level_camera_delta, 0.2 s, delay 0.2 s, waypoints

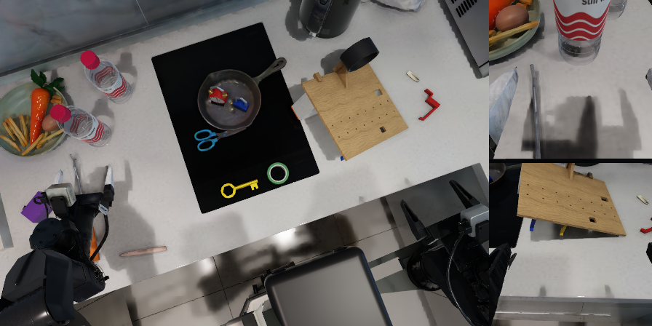R 367 720 48, -34 31 89, 94 3 35, 101. L -362 814 107, -10 36 93, 99 -2 11, 101. Camera 906, 0 99 16, 100 0 0

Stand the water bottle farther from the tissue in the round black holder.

L500506514500500500500
